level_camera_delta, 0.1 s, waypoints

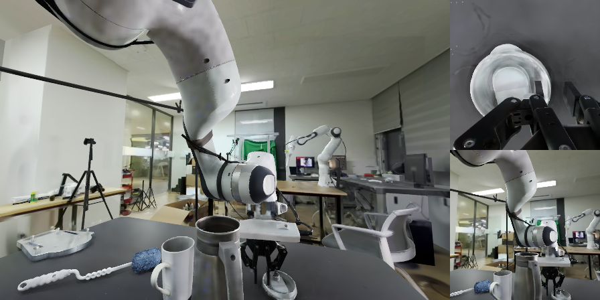R 104 319 462, 0 100 0, -99 0 16, 29. Camera 344, 0 -8 100, 100 -1 0

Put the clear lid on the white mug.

R502500501500501499499
